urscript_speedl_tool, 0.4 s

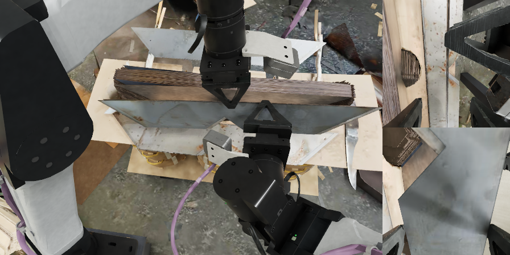R 94 441 194, 14 31 94, -4 -95 32, 75. L 37 390 231, 13 95 -27, -13 -26 -96, 43. Camera 542, -7 92 39, 100 8 0

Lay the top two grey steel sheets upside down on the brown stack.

speedl(in_tool([0.000, -0.001, 0.000, 0.00, -0.01, -0.01]), a=5) # right
rq_move(73) # right
speedl(in_tool([0.001, -0.001, 0.000, 0.00, 0.00, 0.00]), a=5) # left
rq_move(134) # left
